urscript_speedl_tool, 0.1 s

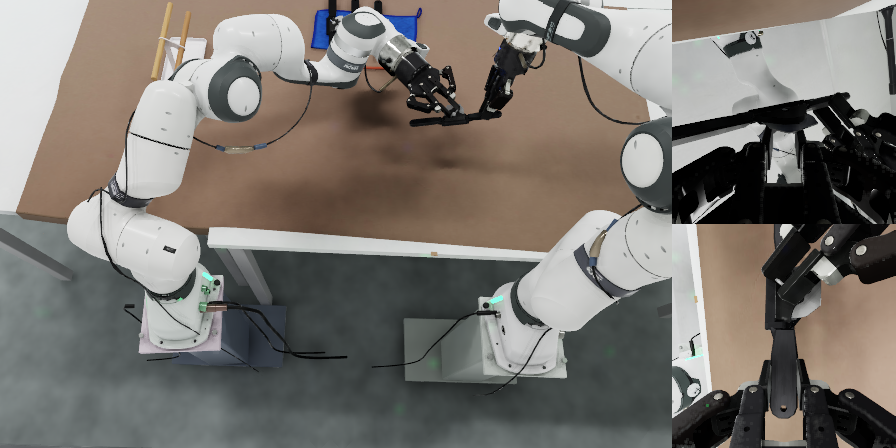R 354 958 669, -23 89 -39, 10 42 90, 24. L 277 964 679, 60 -1 -80, 76 -28 58, 23. Camera 1114, 1 93 37, 100 -1 0

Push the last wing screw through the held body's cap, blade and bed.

speedl(in_tool([-0.003, -0.002, 0.006, 0.00, 0.00, 0.00]), a=5) # right
rq_move(255) # right
speedl(in_tool([0.032, -0.010, -0.002, 0.00, 0.00, 0.00]), a=5) # left
rq_move(255) # left
